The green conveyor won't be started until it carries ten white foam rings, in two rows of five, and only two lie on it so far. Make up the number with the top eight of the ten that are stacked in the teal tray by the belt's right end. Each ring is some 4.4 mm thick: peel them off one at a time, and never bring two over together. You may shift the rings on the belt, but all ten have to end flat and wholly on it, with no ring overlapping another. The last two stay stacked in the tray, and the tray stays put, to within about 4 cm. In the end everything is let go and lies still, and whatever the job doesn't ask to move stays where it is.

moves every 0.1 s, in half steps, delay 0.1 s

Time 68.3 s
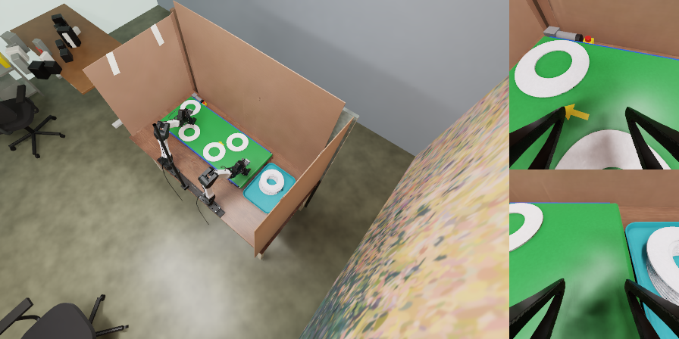C563 R484976502552565556574499432079 L357974632535564568589500455080

R579474463506522494500 L566480407503532494500
R581472463507522493500 L566480407504532493500
R583474462507522493500 L564480405504532493500
R583474459506524494500 L563482404503532494500
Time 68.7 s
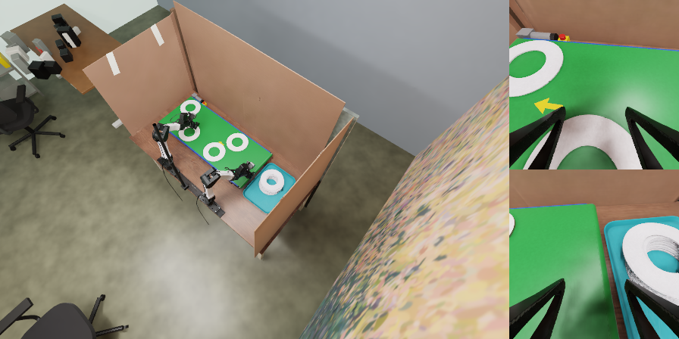C563 R495976494558564550566499424079 L366974620545564562581499442080

R584476458506524494500 L561484405503532494500
R584476458506524494500 L561484405503530494500
R584478455504524496500 L559488405503530494500
R584478455503524494500 L557488404503530494500
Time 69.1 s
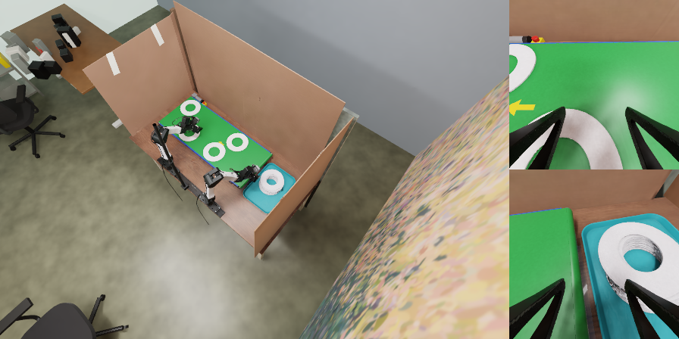C563 R506977487564564543556500417079 L375973608554564555572499431080

R586478454503524494500 L556488405502528496500
R583482451503522494500 L554488404500528494500
R582484449503522494500 L554488404500526494500
R582484449503522494500 L550492402500524494500
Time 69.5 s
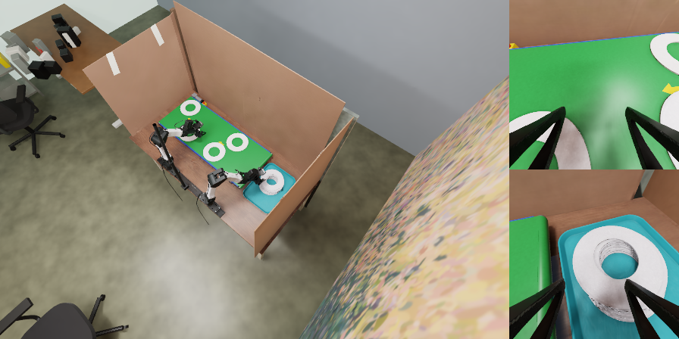C563 R517978479569563535546499411079 L384973595561563548562500421080

R583482451503520494500 L549494403500524494500
R583482451503520494500 L547496408500520494500
R582484449503518497500 L544498410500518494500
R579488449503512497500 L541502410499510496500
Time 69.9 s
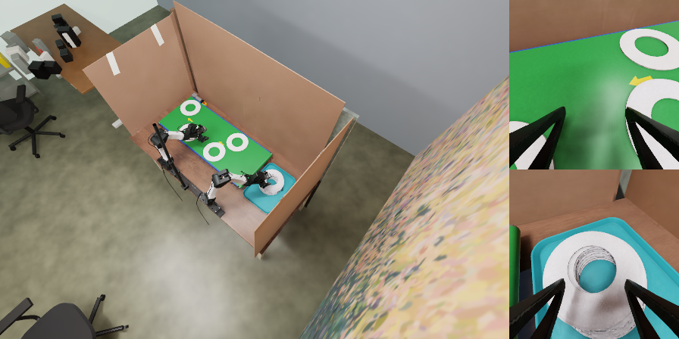C563 R527978472572562529538499408079 L393974584567563540551500414080

R579490449503508497500 L537506414
R556488469 L521502441
R546496478 L511514456499494496500
R541502488502494496500 L505524465500492497500
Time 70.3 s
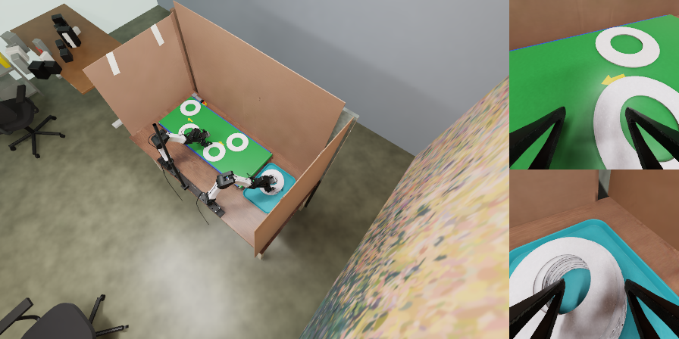C563 R538980462574563523530499405079 L402975571570563534544499410080

R543504487502494496500 L504536458497494500500
R533506491503494494500 L495548466494494503500
R524502499504494493500 L486548480494494503500
R517492506504494493500 L483536486494494503500
